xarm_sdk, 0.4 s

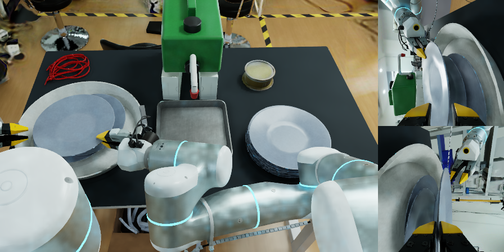R 622 275 94, 34 89 -29, 14 26 96, 3. L 632 497 107, 38 -86 -34, -13 32 -94, 28. Camera 57 38 845, 63 -2 -78, -2 -100 1
right.set_servo_cartesian([621.9, 275.2, 94.5, 107.1, -2.0, 158.7])
right.set_gripper_position(18)
left.set_servo_cartesian([632.0, 496.5, 107.2, -110.0, 0.5, -156.3])
left.set_gripper_position(169)

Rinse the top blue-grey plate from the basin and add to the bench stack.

right.set_servo_cartesian([625.3, 270.2, 86.7, 102.7, -2.9, 157.2])
right.set_gripper_position(0)
left.set_servo_cartesian([632.1, 496.1, 107.1, -110.0, 0.5, -156.3])
left.set_gripper_position(176)
